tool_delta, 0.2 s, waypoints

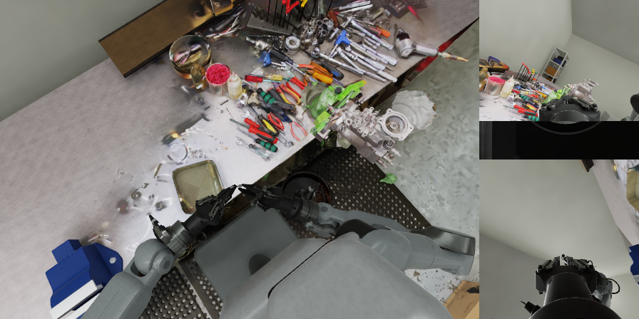R 11 814 143, -86 -44 26, -51 76 -40, 21. L -16 798 142, 72 0 69, 60 -50 -62, 5. Camera 1103, 0 96 27, 100 0 0

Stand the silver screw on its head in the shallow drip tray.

R500500500500500500502 L500500500500500500495
